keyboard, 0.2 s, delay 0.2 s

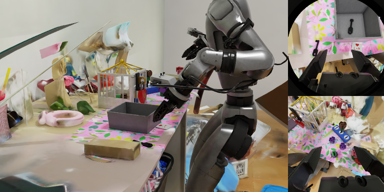R 178 207 1512, -80 60 -8, -9 2 100, 82. L 49 306 997, -53 80 28, 44 -3 90, 64. Camera 368, 0 24 97, 100 0 0

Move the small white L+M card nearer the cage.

L> d11 f8 w15 e1 x1
